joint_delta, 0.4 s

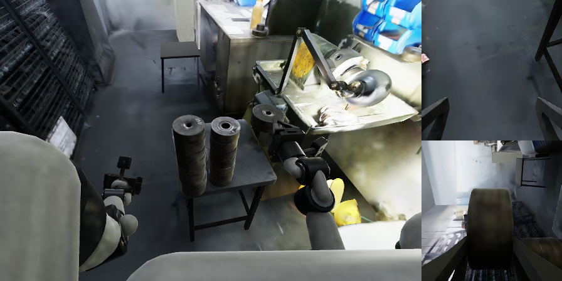R joints 30 13 -3 -140 94 4 18, 524 -156 338, 99 13 -1, -2 2 -100, 41. L joints -12 4 26 -41 -23 -1 -15, 577 361 -1, 75 10 -66, -2 -98 -18, 89. Torso joints 553. Base. Camera 64 58 723, 72 -5 -69, -3 -100 4

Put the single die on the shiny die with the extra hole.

R453584342500455362503486 B500500502
